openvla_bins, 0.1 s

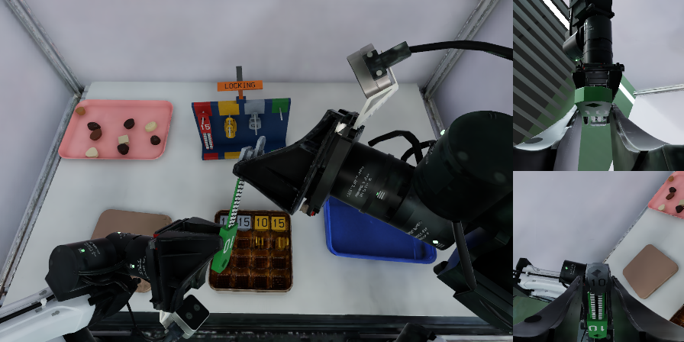R -2 -10 325, -85 -44 30, 41 -19 89, 22. L -42 88 363, 91 2 -42, 41 -19 89, 26. Camera 737, 0 -49 -87

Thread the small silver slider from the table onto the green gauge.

127 129 128 128 128 128 0 128 128 128 128 128 128 0
